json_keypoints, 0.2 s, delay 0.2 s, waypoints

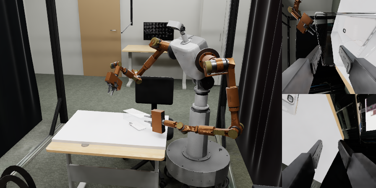R 515 -249 221, 45 61 -65, 65 27 71, 26. L 335 76 110, 51 -85 -11, -2 12 -99, 30. Camera 940 1610 902, -33 -88 -34, -94 35 0
{"right": {"points": [460.5, -322.5, 299.6, 499.6, -255.6, 205.0, 530.0, -243.1, 237.9]}, "left": {"points": [273.0, 177.8, 123.7, 334.0, 78.6, 85.7, 335.1, 72.8, 135.1]}}

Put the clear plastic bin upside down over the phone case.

{"right": {"points": [460.8, -322.5, 299.9, 499.2, -255.3, 205.5, 529.1, -242.6, 237.7]}, "left": {"points": [274.6, 178.7, 103.7, 334.1, 78.3, 68.0, 335.1, 73.1, 112.7]}}
